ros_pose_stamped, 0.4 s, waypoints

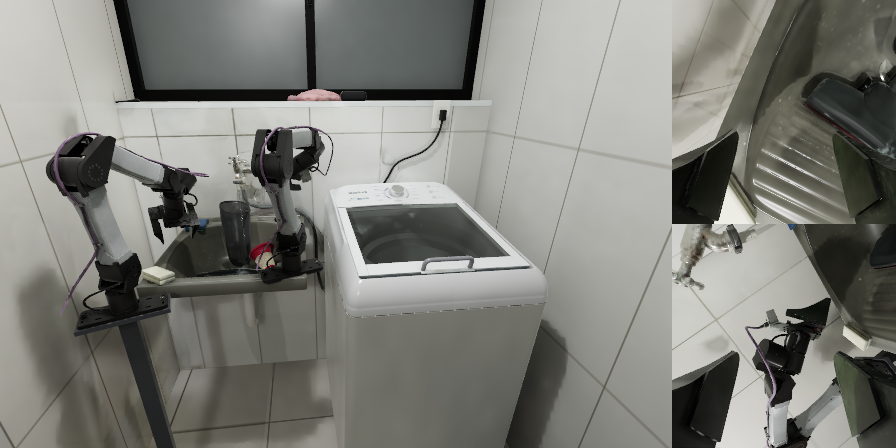R 234 -233 258, 66 54 -52, -60 -4 -80, 86. L 275 86 80, 58 11 -81, 14 -99 -3, 87. Camera -873 43 535, 83 -41 -38, -45 -90 0
right_pose: {position: {x: 0.2342, y: -0.2334, z: 0.2580}, orientation: {x: -0.711, y: 0.505, z: -0.129, w: 0.472}}
right_gripper: {position: 0.0861}
left_pose: {position: {x: 0.2752, y: 0.0863, z: 0.0799}, orientation: {x: -0.950, y: -0.060, z: -0.305, w: 0.037}}
left_gripper: {position: 0.0867}

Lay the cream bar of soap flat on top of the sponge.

right_pose: {position: {x: 0.2343, y: -0.2334, z: 0.2579}, orientation: {x: -0.711, y: 0.505, z: -0.129, w: 0.472}}
right_gripper: {position: 0.0865}
left_pose: {position: {x: 0.1341, y: 0.1348, z: 0.0793}, orientation: {x: -0.899, y: -0.265, z: -0.332, w: 0.107}}
left_gripper: {position: 0.0870}
